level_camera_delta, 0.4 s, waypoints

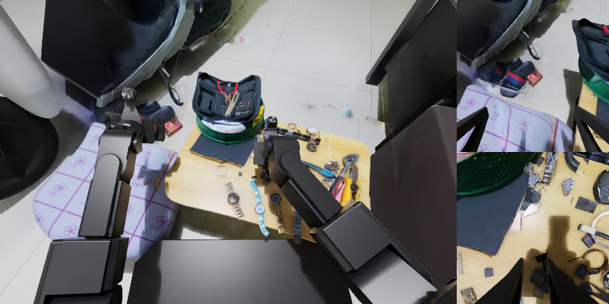R 116 573 313, -6 94 34, 100 7 -1, 25. L -252 463 381, -10 54 84, 99 16 2, 99. Base. Camera 626, 0 86 51, 100 0 0

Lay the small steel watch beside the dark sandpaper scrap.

R534503650501515508501 L500500500 B500500500
